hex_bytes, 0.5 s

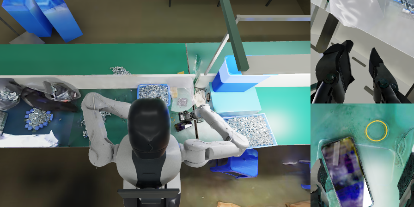R 219 1225 342, -66 75 -5, -10 -2 100, 97. L 31 1077 472, 59 44 68, -80 46 39, 19. Camera 1319, 0 93 37, 100 0 0

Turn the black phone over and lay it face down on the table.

76D6EC8889506B367134E800800800800800800D68
